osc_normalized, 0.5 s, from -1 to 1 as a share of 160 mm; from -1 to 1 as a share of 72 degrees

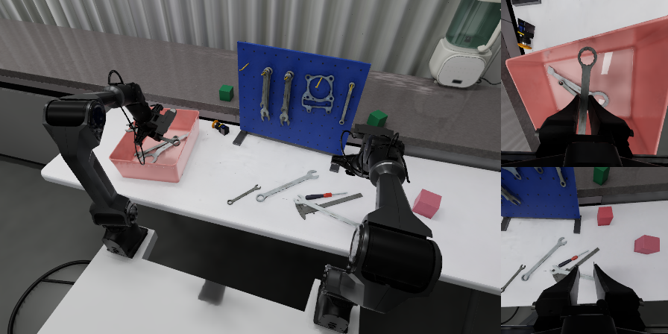R 300 -289 202, 58 1 -82, 1 -100 -1, 23. L 331 371 125, 32 -3 -95, -95 4 -32, 14. Camera -303 -180 765, 66 22 -72, 32 -95 0

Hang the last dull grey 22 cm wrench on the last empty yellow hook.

[0.000, 0.000, 0.000, 0.000, 0.000, 0.000, 0.54, 0.142, -0.550, 0.571, -0.218, -0.412, 0.192, 1.00]
